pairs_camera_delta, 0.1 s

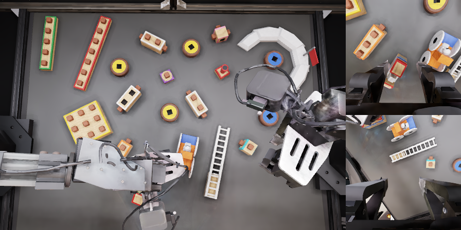R 170 67 452, -28 33 90, 56 -71 43, 50. L -52 116 608, -3 16 99, 98 -19 6, 52. Camera 712, 0 -14 -99

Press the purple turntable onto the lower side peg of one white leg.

R: position x=+0 y=+0 z=+0 grip=+1 | L: position x=+9 y=-25 z=+3 rotation rx=-1.5 ry=-3.0 rz=-17.9 grip=+4
